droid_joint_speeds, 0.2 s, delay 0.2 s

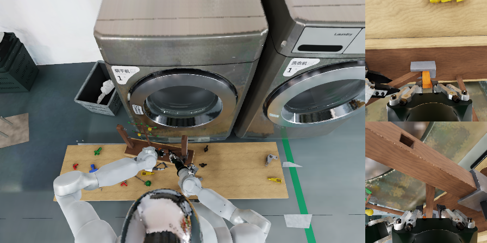R joints -49 68 -26 86 90 16 16, 515 48 209, 82 41 -40, -12 -56 -82, 28. L joints 6 -48 61 -94 79 -20 47, 529 116 206, 50 -12 -86, 22 98 -1, 16. Camera 41 -41 1491, 47 1 -88, -3 -100 -2

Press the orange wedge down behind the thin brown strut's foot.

[0.00, 0.00, 0.00, 0.00, 0.00, 0.00, 0.00, 0.70, 0.04, 0.01, 0.02, 0.00, 0.03, 0.04, -0.01, 1.00]
